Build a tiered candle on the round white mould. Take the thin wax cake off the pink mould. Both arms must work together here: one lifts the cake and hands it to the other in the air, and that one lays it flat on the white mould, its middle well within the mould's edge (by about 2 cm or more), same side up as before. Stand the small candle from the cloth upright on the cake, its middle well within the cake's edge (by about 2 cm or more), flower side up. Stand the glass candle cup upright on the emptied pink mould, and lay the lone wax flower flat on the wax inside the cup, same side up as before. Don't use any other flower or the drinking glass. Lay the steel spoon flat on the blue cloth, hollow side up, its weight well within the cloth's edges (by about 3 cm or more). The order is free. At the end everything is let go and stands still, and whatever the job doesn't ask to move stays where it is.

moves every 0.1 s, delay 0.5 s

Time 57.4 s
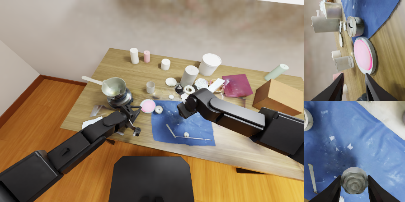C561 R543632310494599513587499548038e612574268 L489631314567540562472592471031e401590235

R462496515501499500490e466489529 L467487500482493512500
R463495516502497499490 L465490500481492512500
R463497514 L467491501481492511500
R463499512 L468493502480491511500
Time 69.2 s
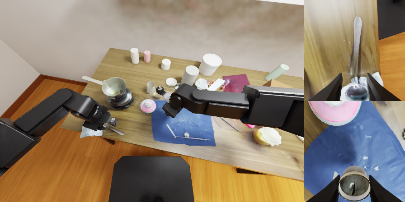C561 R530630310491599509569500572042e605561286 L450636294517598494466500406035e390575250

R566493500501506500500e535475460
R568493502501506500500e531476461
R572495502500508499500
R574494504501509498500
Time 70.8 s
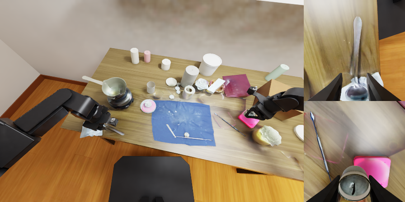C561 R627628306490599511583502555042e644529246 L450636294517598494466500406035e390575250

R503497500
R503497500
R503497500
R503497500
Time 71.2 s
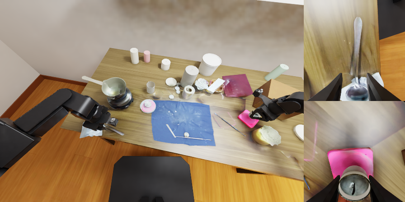C561 R636635307493599512586500551042e643533246 L450636294517598494466500406035e390575250

R503497500
R501498500
R501498500
R501498500
R501498500
R502498500
R501498500
R501498500
R501498500
R501498500
R501498500
R501498500
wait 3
R499502500
R499505500
R498506500499499501500
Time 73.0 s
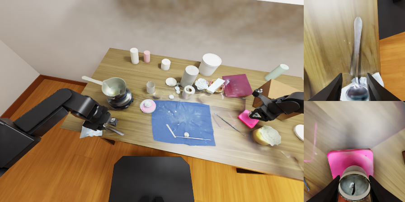C561 R635635307493599512586500551042e643533247 L450636294517598494466500406035e390575250

R497509499
R496511500
R492512500
R492509499
R493506500
R494505500
R493505500
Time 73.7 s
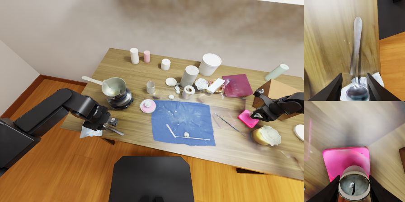C561 R637636307493599513586499551042e643534247 L450636294517598494466500406035e390575250

R493505500
R492505500
R494503500
R497501500
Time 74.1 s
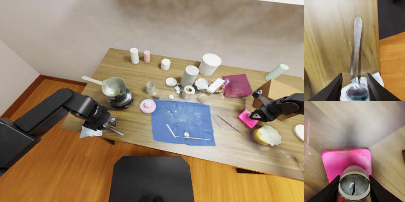C561 R637637307493599513586500551042e643535248 L450636294517598494466500406035e390575250

hold
hold
R499500500500500500523
R500500500500500500523
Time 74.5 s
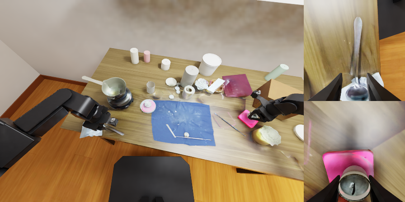C561 R636638307492599512586500551042e642535248 L450636294517598494466500406035e390575250

R500499499500500500515
hold
hold
hold
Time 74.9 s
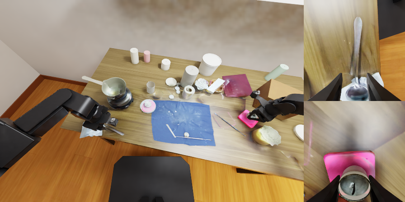C561 R636639307492599512586501552042e642536248 L450636294517598494466500406035e390575250

hold
R500490499
R501481498
R503466498
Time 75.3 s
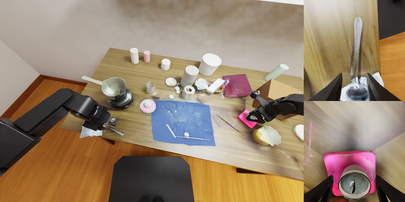C561 R635639307492599512586501552063e643535248 L450636294517598494466500406035e390575250

R507456497
R500449504503501500500
R491450508504500500500
R463464515504503502500
R443476520504507502500
R426487521504504503496
R416493524504503505500
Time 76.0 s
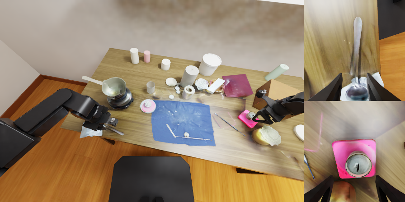C561 R636630303493599509586502551063e645530244 L450636294517598494466500406035e390575250

R417495524504503505495
R422493524504503504500e484536527
R425492523503504503500e480539529
R424497520503505504500
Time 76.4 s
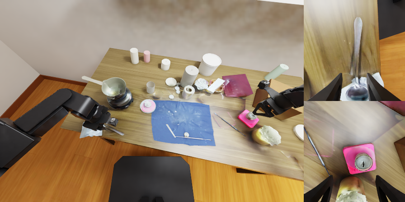C561 R626620307498599511591497541063e645527242 L450636294517598494466500406035e390575250

R425499517502504504495
R427498518502504503495
R429496520503505502495
R428494522503505503500
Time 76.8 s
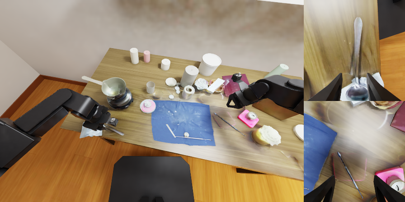C561 R599620317498599515595497531058e640538253 L450636294517598494466500406035e390575250

R431496522503505502500
R435498523502506501500
R444510523501506500495
R453521525502506500495
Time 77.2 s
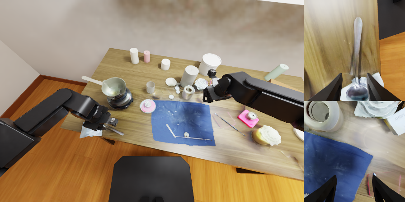C561 R572622324498599517598499520052e627554267 L450636294517598494466500406035e390575250

R476534520500505499500
R494540515499503499500
R507534507498504498500
R509522505498504499500
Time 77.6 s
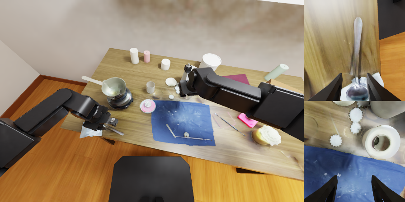C561 R547622330497598519599501513051e609563281 L450636294517598494466500406035e390575250

R501505506
R499500503
R499498501
R500498501
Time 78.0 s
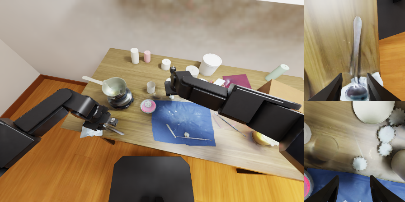C561 R533635338498598521599500510046e593571287 L450636294517598494466500406035e390575250

R500498501
R500498501
hold
hold
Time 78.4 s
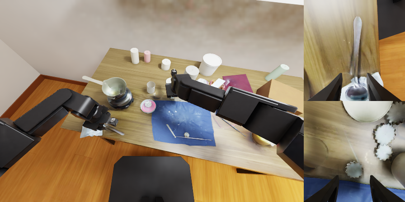C561 R534639339499598521600500508046e592573286 L450636294517598494466500406035e390575250

hold
R499504502 L500504499
R499508503 L499509498
R500507501 L498507498
R501505500 L501508496e495491504
R501504502 L501509497499499499500e493487507
R500504501 L495509495
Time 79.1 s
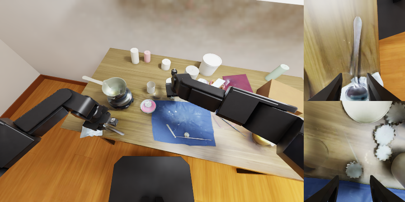C561 R534639339498598521600500508046e592573286 L450636294517598494466500406035e390575250

R500504501 L495505502
R499504501 L498505503
R500504501 L499507501e497492507
R500503500 L499506500e496490508
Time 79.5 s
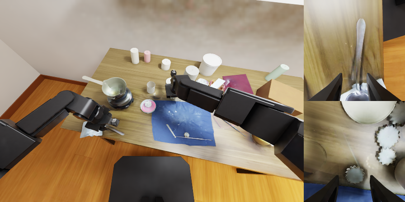C561 R534642340498598521600500508046e591574286 L452640293519598494467501406035e390575249

L494502500
L493499504
L496499503
L496499503
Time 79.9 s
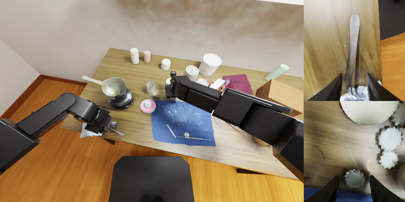C561 R534643341498598521600500508046e590574286 L451642292519598494467501406035e390574250

L496499503
L496499503
L498499501
hold
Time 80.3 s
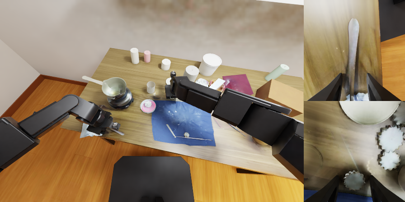C561 R534644341498598521600500507046e590575286 L451644292519598494466500406035e389573252

hold
hold
R500499500500501499476 L500499500500500500465
R500499500500501499476 L500499500500500500465
R499499500500500500488 L500499500500500500480
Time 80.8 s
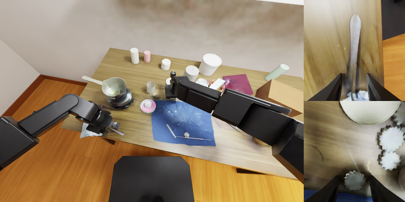C561 R534644341498598521600500508046e590575286 L451644292518598494466500406035e389572252

R501499500500500500493 L500499500500500500494
R502499500500500499493 L500499500500500500494
R502499500500500499493 L500499500500500500494
hold
R501498501
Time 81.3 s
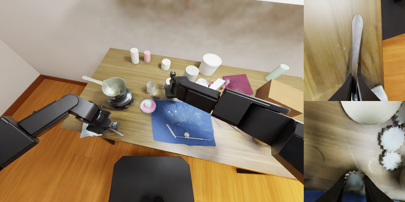C561 R534644341498598521600500507030e589575286 L451644292518598494466500406007e389572252

R501499501
R501499501
R501498501
R501498501
R498488498 L500490500
R496478495 L500481500
R492461493 L507468501
R494447495502498501490 L516459503
R513447493503497501490 L538467506503502498494
R529453487504496502490 L552479505502502498494
R553473482502496500490 L565489501500503496494
R563485483502496500490 L571492502501504495494
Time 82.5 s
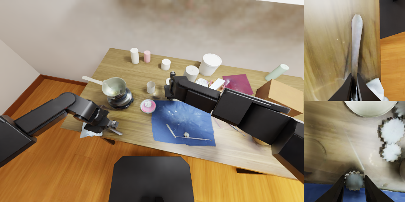C561 R533641338500598518600499505030e590573286 L449640292515599493469498405006e388571253

R566492483501498501490 L567493503500503495494e535510536
R565496479500498501490 L564494503500502496494e536505538
R565496480500498500490 L559494505
R565494481 L562497502
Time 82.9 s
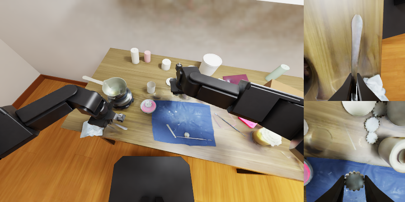C561 R540624333499598519600500508029e601565285 L459631296512599495472498404006e391569261

R567494482500499500490 L562499502498501498494e546504533
R566494481500498500490 L559498505e546496535
R570494482500499498490 L555496508500501500494
R571496483500500498490 L559498505
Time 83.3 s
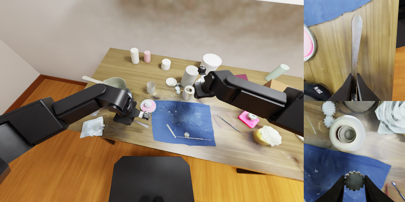C561 R566623327497598520599500513029e623558270 L483630298515599497470501405006e405574274

R573497484500501498490e520469463 L560500502e553494525
R575497482499501498490e516470466 L558499506498499499494e553487526
R575498482499501498490 L554498509
R578497484500501497490 L557501505
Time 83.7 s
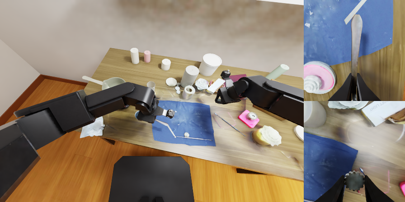C561 R590621319495598520598502519029e637546254 L506629300516599497470502405006e424576285

R561511487500502497490 L542516500
R546526490499503497490 L526526502e532494504
R520527493 L507525501e516495503
R505523496 L498517503501499503494
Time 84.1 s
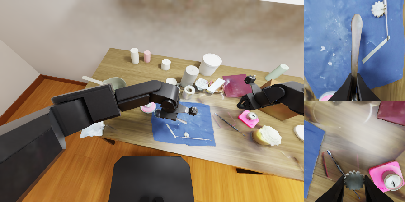C561 R614621312493598520597503524029e644535241 L529629303517598496471501404006e444575294

R497512498 L502504501
R497506498 L503501497
R500502498 L503500496
R499502498 L503499496
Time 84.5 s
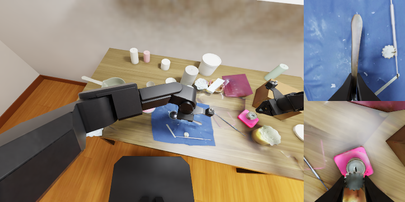C561 R636625308495598521597500522029e646530237 L545636302519598494470500405006e460574296

R499502498 L503499496
R498502498 L503499496
R498502498 L502499497
R498501499 L501499497
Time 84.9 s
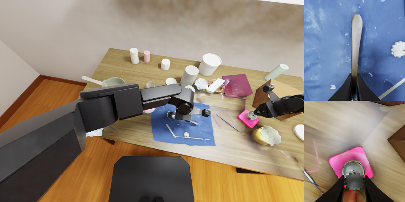C561 R636629308495598521598500522029e645533238 L544639304517598495472501404006e460574296

L502499498
L502498499
L501498499
L501499498
L501498499
L501498499
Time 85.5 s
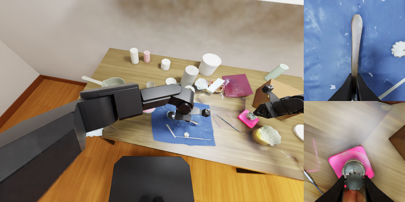C561 R636630308495598520598500522029e645533238 L544639304517598495472501404006e460574296

L501498499
L501498499
L501498500
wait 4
R499502500 L501501499
R498505501 L501504499
R499504500 L501504499
R501503500 L498507500499500502494
R503502500 L497510500
R502503500 L497511500
R501504500 L497511499
R502502500 L496509499
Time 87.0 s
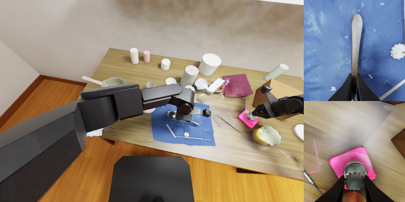C561 R635631308494598520597501523029e645534239 L545638303519598495471501404006e461574296

R502500499 L496507498
R502499500 L497505498
R502499500 L497504498
R502498500 L497504499
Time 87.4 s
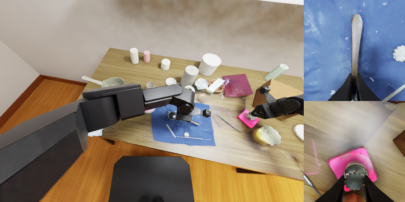C561 R635632308495598520597501522029e645535239 L545640304518598495471500404006e462574296

R502499500 L498503499
R502499500 L498502500
R501499500
R501498500
hold
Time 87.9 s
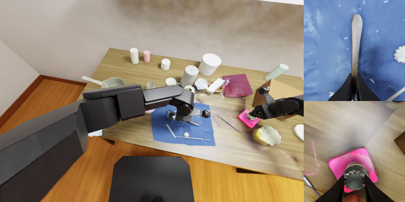C561 R635633308494598520597501523029e645535239 L545641304518598495471500404006e462574296

hold
hold
hold
hold
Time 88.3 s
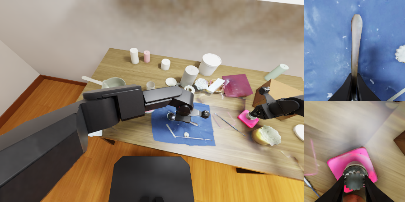C561 R635633308495598520597501522029e645535239 L544642303517598494471499404006e462574295

hold
hold
R500499500500499500523 L500499500500500500528
R500499500500499500523 L500499500500500500528
R501498500500500500517 L500499500500500500521
R501498501
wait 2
R501498501
R501492499 L498491500
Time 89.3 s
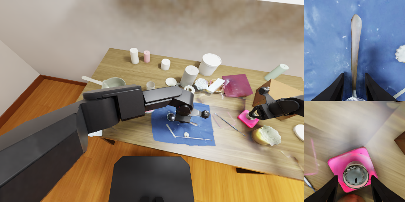C561 R635633308495598520597501523050e645535239 L544642303517598494471499404031e462574295

R502485497 L497482501
R503473495 L497468501
R502465494 L497456501501501497500
R499459495 L487448501501500496500
R495457496 L479443498502501496500e463475515
R493451496 L470445492503502496500e456471515
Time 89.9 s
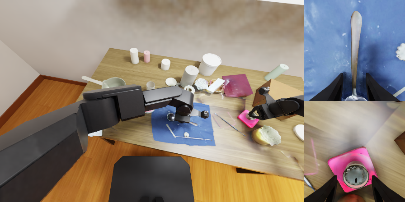C561 R635633307494598520597501523051e645534239 L543642303514599495471499404033e462574296

R491447496503499500500 L463448488504504498500
R491457498503498500500 L474463484501503497500
R491470499502498500500 L486473489501503496500e479475509
R492485502 L495482494501502497500e491477510
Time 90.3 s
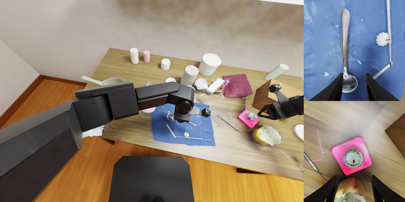C561 R637622303495598518598501522051e647526234 L539630301514599491473495404033e455573297

R494490503 L496485501504503500500
R498492503 L499491499
R498492503 L499493499
R498492503 L499494498
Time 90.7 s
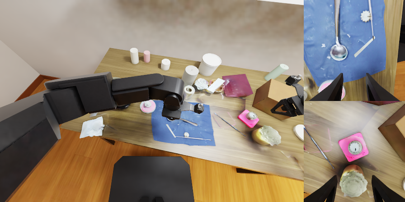C561 R636607301496598519598499522051e648515228 L526618298514599494473498404033e441566299

R499494502 L499494498
R500496501 L499495499
R500498500 L499496500
L499496501
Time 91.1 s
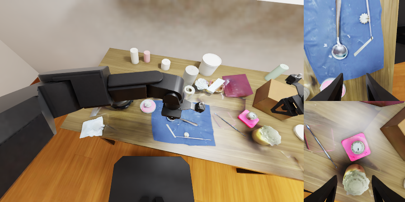C561 R634605300496598519597500522051e648514228 L526614297516598495472499404033e439562302

L500497501
L500497501
hold
hold
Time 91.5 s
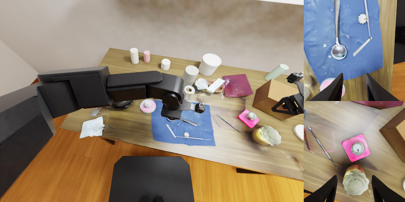C561 R634604301496598520597500523051e648513228 L526614297517598495471500404033e439562302

hold
hold
hold
hold
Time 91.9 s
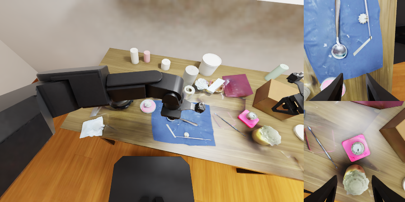C561 R634604301496598520597500523051e648513227 L526613297517598495471500404033e439561302

hold
hold
hold
hold
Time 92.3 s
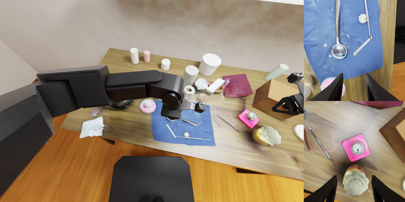C561 R634604301496598520597500522051e648513227 L526613297517598495471500404033e439561302

hold
hold
hold
hold
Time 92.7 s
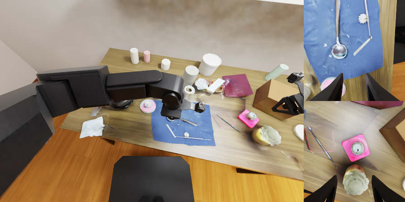C561 R634604301496598520597500522051e648513227 L526613297517598495471500404033e439561302

done
